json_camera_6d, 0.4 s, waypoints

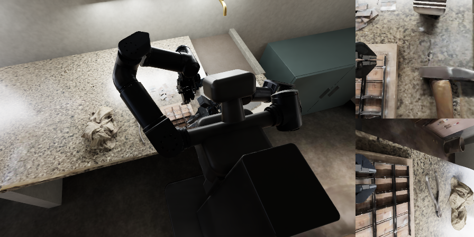R 72 29 1005, -74 53 41, -29 -80 52, 19. L 41 -90 1041, -4 39 92, 29 89 -37, 4. Camera 904, 0 -53 -85
{"right": {"position": [0.072, 0.029, 1.005], "rotation": [-0.608, -0.269, -0.747, -0.287, -0.803, 0.522], "gripper": 0.019}, "left": {"position": [0.041, -0.090, 1.041], "rotation": [0.957, -0.248, 0.149, 0.286, 0.886, -0.365], "gripper": 0.004}}

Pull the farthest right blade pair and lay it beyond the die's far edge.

{"right": {"position": [0.081, 0.037, 1.020], "rotation": [-0.649, -0.262, -0.714, -0.278, -0.793, 0.543], "gripper": 0.018}, "left": {"position": [0.027, -0.129, 1.084], "rotation": [0.958, -0.245, 0.152, 0.251, 0.968, -0.023], "gripper": 0.000}}
